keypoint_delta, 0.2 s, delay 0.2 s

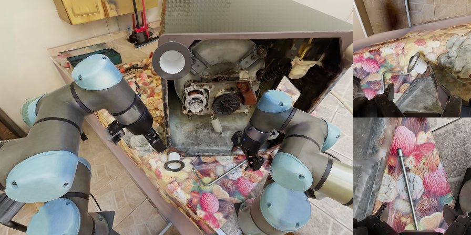R 257 598 340, -6 100 -3, 32 -1 -95, 88. L -65 447 327, 29 94 17, -54 2 84, 73. Camera 717, 0 72 70, 100 0 0

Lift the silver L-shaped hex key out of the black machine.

R462540500498502491540498511 L600536473518503483469506477
